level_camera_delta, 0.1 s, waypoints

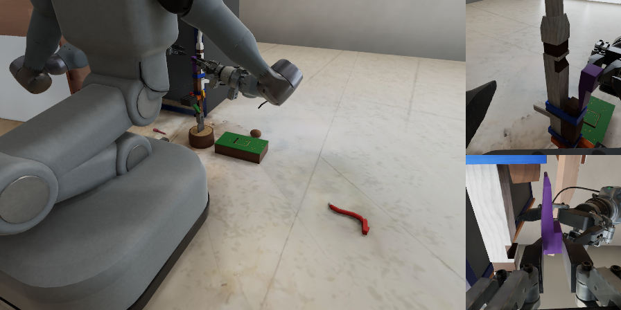R -165 323 1241, -82 -24 52, -52 -5 -85, 18. L -212 302 1286, 94 28 18, 19 -2 -98, 101. Camera 755, 0 56 83, 100 0 0

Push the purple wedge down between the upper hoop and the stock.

R501509503499501500482 L500500500500500500501
